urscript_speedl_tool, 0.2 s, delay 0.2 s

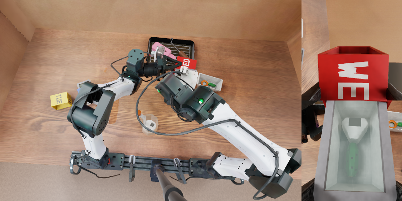R 122 591 266, 12 79 60, 98 0 -20, 70. L 121 622 392, 100 1 7, 1 -100 0, 55. Camera 858, 1 93 37, 100 -1 0

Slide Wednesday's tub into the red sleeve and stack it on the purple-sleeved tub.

speedl(in_tool([-0.001, -0.003, -0.004, 0.00, 0.00, 0.00]), a=5) # right
rq_move(174) # right
speedl(in_tool([0.003, -0.003, -0.003, 0.00, 0.00, 0.00]), a=5) # left
rq_move(217) # left
